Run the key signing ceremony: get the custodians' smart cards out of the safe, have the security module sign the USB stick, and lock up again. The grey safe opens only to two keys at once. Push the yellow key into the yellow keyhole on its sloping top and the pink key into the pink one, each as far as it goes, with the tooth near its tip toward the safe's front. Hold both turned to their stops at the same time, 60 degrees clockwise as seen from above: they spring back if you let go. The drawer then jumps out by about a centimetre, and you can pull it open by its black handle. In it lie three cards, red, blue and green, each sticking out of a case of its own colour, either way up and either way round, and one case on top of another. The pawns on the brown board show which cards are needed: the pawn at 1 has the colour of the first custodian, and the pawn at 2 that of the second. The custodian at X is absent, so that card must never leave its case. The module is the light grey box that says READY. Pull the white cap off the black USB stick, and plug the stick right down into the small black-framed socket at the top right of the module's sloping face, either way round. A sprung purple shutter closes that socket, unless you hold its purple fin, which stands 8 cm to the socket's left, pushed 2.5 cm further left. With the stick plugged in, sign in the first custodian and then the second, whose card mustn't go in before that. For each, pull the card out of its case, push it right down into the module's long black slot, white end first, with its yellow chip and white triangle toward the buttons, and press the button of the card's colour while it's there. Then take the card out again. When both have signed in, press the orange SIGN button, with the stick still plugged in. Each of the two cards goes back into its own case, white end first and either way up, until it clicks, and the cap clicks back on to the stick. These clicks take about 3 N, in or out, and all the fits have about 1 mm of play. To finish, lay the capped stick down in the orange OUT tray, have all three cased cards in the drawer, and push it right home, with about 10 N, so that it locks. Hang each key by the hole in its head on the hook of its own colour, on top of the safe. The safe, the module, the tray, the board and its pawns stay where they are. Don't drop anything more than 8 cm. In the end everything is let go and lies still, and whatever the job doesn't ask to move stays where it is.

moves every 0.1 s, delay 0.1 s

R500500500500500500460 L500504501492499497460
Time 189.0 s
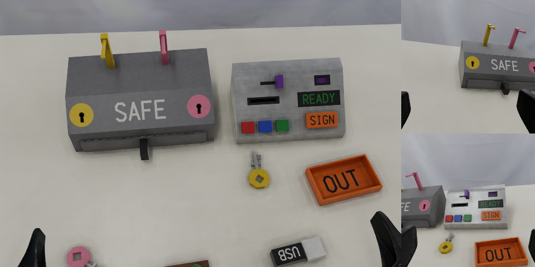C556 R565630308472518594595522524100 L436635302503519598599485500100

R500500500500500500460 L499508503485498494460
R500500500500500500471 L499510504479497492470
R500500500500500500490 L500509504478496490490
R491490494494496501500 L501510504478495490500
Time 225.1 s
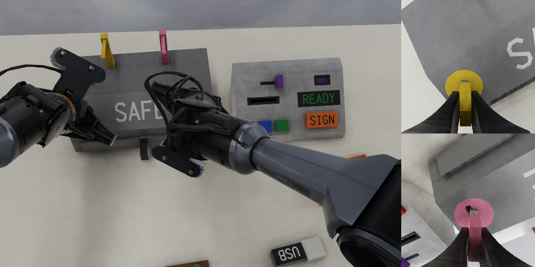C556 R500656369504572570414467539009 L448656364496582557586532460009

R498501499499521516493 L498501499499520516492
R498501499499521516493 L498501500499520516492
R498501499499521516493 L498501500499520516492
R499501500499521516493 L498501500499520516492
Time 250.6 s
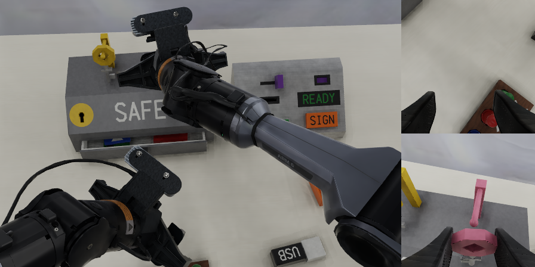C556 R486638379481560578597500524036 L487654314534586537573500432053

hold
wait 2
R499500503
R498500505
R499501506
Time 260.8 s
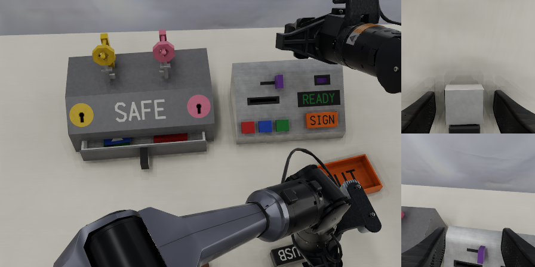C556 R539621378470555578596519523049 L546681313519598504524500403053

R500500500500500500506 L499500500500500500460
L499500500500500500461
L499500500500500500468
L499500500500500500468
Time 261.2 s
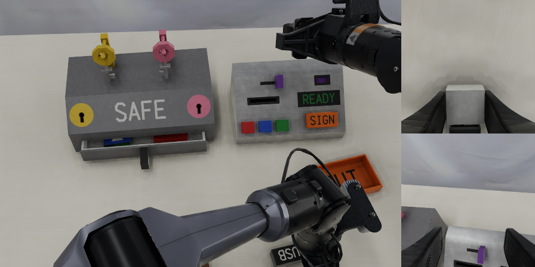C556 R539621378470555578596519523054 L546681313520598505524500403032

L499500500500500500468
L497485501
L495471502499498500490
L495470502
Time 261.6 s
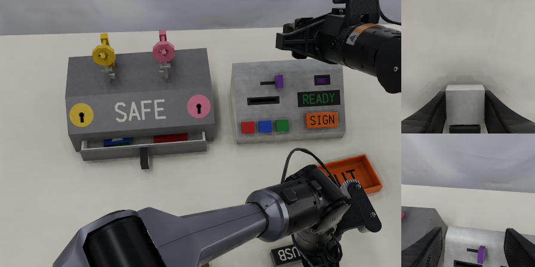C556 R539621378470555578596519523054 L546680313520598505524500403032

L488472507497491499490
L481477512495484498490
L474482516494478497490
L469486516492475497490
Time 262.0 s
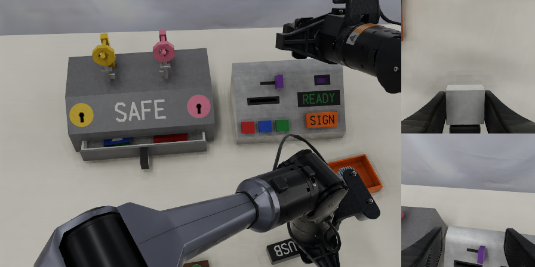C556 R539621378470555578596519523054 L542673314520598503532496405032

L470488515492475497490
L472489514493475496490
L473489513493475495490
L473489512494474495490
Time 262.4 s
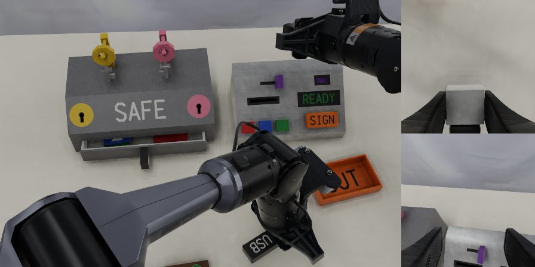C556 R539621378470555578596519523054 L532671317521598500555488417032

L475489512493474495490
L476489512493474496490
L479489512493475496490
L480490513494475496490
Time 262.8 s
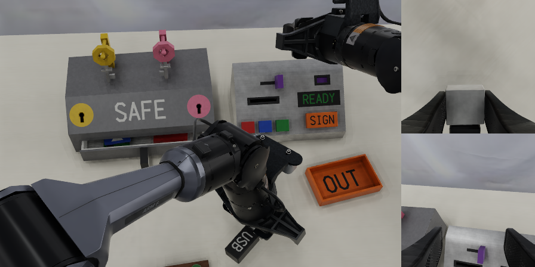C556 R539621378470555578596519523054 L523669319525597499575480437032

R500504486 L484491512494477496490
R500507471502500501500 L488491512495480496490
R499509462503500502500 L490491511495482496490
R500510460504500502500 L492491511496483497490
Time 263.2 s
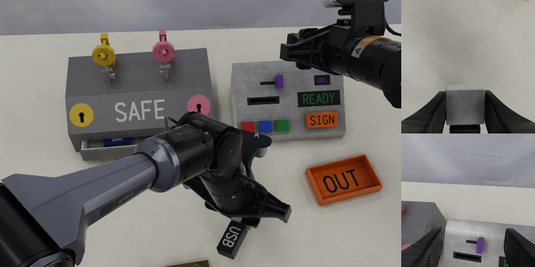C556 R540622372471555578596519522054 L517667322528596499587475457032

R502511460505500502500 L493491512496482497490
R504512461505500501500 L494492512496482497490
R501513461506500500500 L495492513495482497490
R498512460506500500500 L495492514495482497490
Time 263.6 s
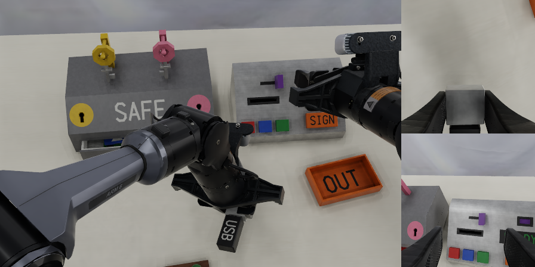C556 R543627359470551581595520523054 L515666325530595500592471475032

R496511463506500500500 L496491514495483497490
R497513464506500499500 L498490515495483496490
R497515463507499498500 L499490515495483496490
R496515464507498497500 L499491514494483497490
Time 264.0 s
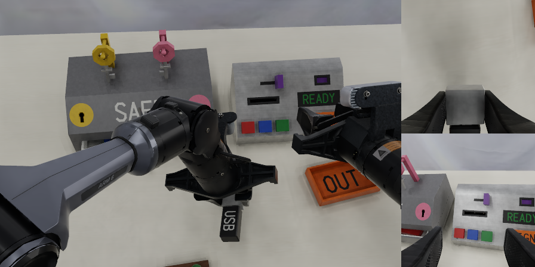C556 R542631345469545584595519525054 L513664329533594501594467493032

R492516465508497495500 L499491515493483497490
R488517466508495494500 L499492516493482497490
R489515471507495494500 L498494514493484498490
R484516473507493491500 L497495514492483498490
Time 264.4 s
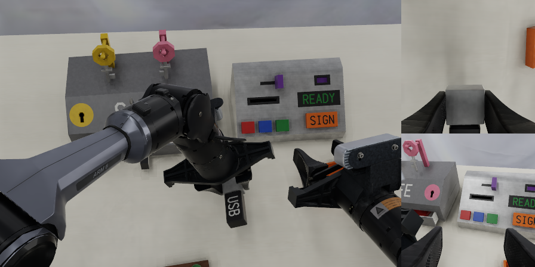C556 R540637333468540586595512530054 L513662333536593503592464512032

R479518474508492488500 L497494516492481497490
R482516481506493489500 L498495513493484497490
R480518485506493486500 L497494515492483497490
R475519487508493484500 L496493517491481497490
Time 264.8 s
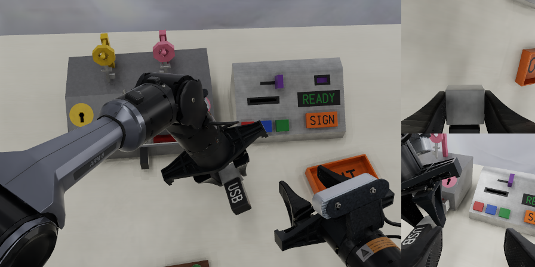C556 R534641325464536586592499539054 L512660337538592503587463531032

R467521489510493481500 L497494512493485498490
R465520493512495480500 L498496507496491499490
R466517499512496483500 L499498503498496499490
R468515502511497486500 L500499502
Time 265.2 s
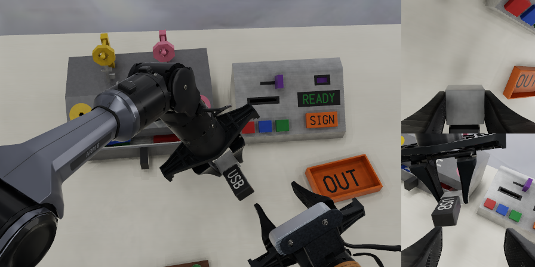C556 R525648321465533587587476544054 L511659341540592504581463545032

R478510502507498491500
R485508509504499495500
R489507514
R490508516
